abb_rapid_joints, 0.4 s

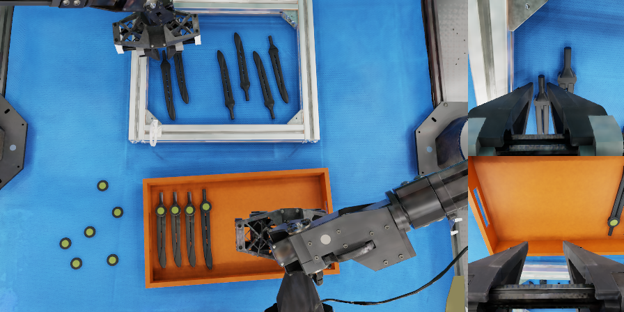R joints 24 15 4 -6 74 -67, -144 -87 123, 12 -1 -99, -5 100 -1, 38. L joints 30 20 18 0 52 -69, 194 125 18, 0 0 -100, 15 -99 0, 13. Camera -162 16 787, 19 -4 -98, 1 -100 4
T_ROB_R: MoveAbsJ [23.8,14.8,4.2,-5.8,74.3,-67.1], vmax, fine, tool0;
T_ROB_R: g_MoveTo 38.1;
T_ROB_L: MoveAbsJ [29.6,19.8,18.3,0.0,51.9,-69.0], vmax, fine, tool0;
T_ROB_L: g_MoveTo 13.1;

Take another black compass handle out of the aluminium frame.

T_ROB_L: MoveAbsJ [29.5,20.5,18.6,0.2,50.9,-69.0], vmax, fine, tool0;
T_ROB_L: g_MoveTo 12.6;
